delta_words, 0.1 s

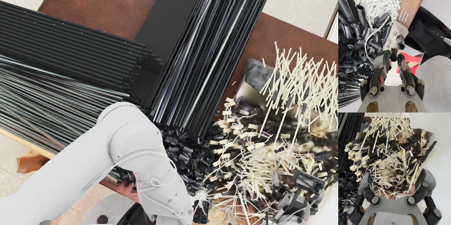R 358 968 42, 35 57 74, 91 -3 -41, 120. L -10 1150 -47, -6 100 1, -12 0 -99, 17. Camera 1216, 0 97 24, 100 0 0

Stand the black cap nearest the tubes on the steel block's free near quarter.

L down 4 tipaway 0 close 13
